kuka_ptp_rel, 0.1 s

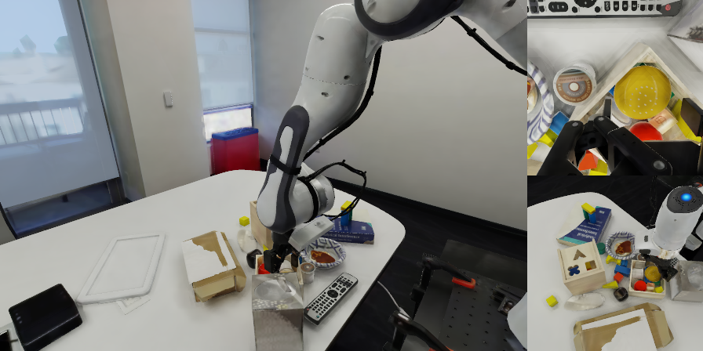R joints 9 47 -6 -122 21 168 -10, 525 0 68, -2 0 -100, 12 99 0, 75. Camera 155 518 612, 60 -71 -37, -77 -63 -4

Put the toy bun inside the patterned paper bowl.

PTP_REL {A1 0.09, A2 0.60, A3 -0.07, A4 0.44, A5 -0.11, A6 0.15, A7 0.16}
